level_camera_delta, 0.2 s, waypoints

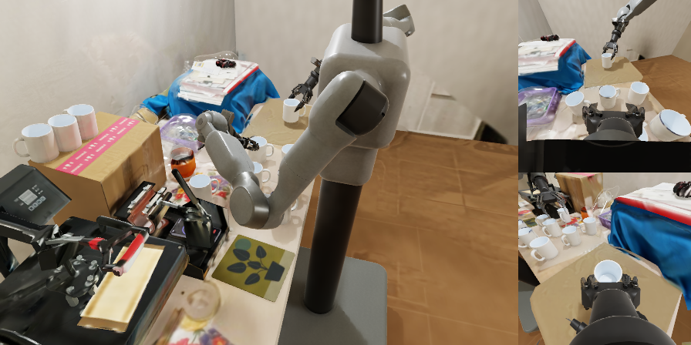R 158 824 1533, -62 73 -29, -43 -1 90, 75. L -36 784 1155, 38 65 66, 86 1 -51, 89. Camera 918, 0 62 78, 100 -1 0

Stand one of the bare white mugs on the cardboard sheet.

R506523510500500499459 L496506527498506500500
